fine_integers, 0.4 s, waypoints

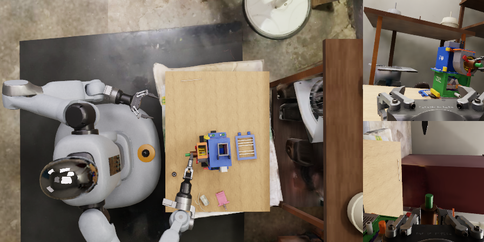R 414 -19 220, 30 94 -19, 2 19 98, 28. L 279 215 168, 92 -40 6, -40 -90 15, 93. Camera 343 132 1992, 2 1 -100, 99 -12 2
41444,-1891,21984,3064,22416,18462,2844,27927,21469,16791,19021,-2433,19514,9340

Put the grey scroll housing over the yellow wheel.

41645,-1913,22199,3264,22440,18435,0,27876,21416,16299,19090,-2427,19379,9354
